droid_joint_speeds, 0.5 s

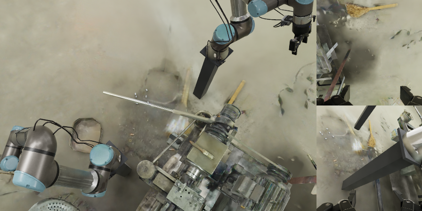R joints -58 -69 116 -94 -103 -65, -223 -721 830, 44 56 -70, 83 4 56, 66. L joints 73 -126 112 -104 -83 -16, 376 553 1223, 47 -1 -88, -1 100 -1, 87. Camera 335 -424 2389, -21 22 -95, 72 69 0

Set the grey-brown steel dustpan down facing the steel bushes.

[-0.55, 0.54, -0.28, -0.25, -0.20, -0.17, 0.25, 0.00, 0.00, 0.00, 0.00, 0.00, 0.00, 0.01]
